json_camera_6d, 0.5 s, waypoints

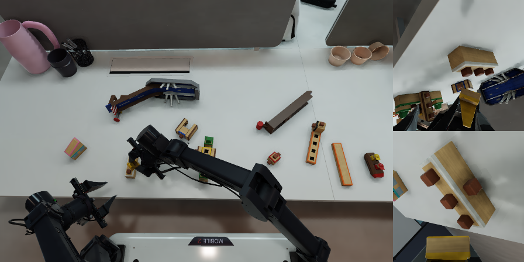R -214 114 832, -69 31 66, 58 78 25, 31. L -282 192 781, 46 -24 85, -60 -79 11, 49. Camera 865, -4 -46 -89
{"right": {"position": [-0.214, 0.114, 0.832], "rotation": [0.435, -0.552, 0.711, 0.581, 0.775, 0.247], "gripper": 0.031}, "left": {"position": [-0.282, 0.192, 0.781], "rotation": [-0.649, 0.566, 0.508, -0.604, -0.790, 0.107], "gripper": 0.049}}

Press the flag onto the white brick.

{"right": {"position": [-0.224, 0.114, 0.824], "rotation": [0.622, -0.191, 0.760, 0.360, 0.931, -0.060], "gripper": 0.000}, "left": {"position": [-0.278, 0.199, 0.784], "rotation": [-0.311, 0.761, 0.569, -0.839, -0.501, 0.211], "gripper": 0.049}}
